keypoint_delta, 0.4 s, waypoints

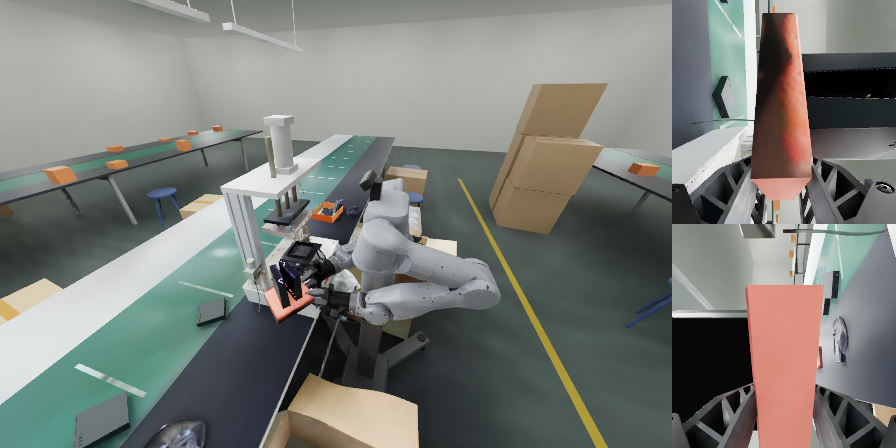R -137 643 597, -72 0 -70, 0 100 0, 29. L -103 643 552, -98 0 17, 0 -100 0, 29. Camera 857, 0 52 85, 100 0 0

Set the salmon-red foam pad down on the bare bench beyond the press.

R501501500499504502499492501 L500500500501506500501494500
